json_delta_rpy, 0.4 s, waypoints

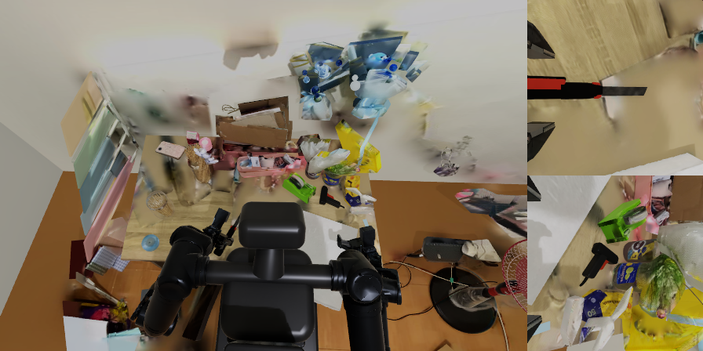R 251 -335 141, 80 20 -57, 24 -97 0, 107. L 229 206 81, 35 -16 -92, -42 -91 0, 70. Camera -130 -4 1318, 48 3 -88, 4 -100 -2

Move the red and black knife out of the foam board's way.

{"left": {"position": {"x": 2.1, "y": -1.9, "z": -4.0}, "rotation": {"roll": 0.8, "pitch": 2.1, "yaw": -1.5}, "grip": 0.62}}
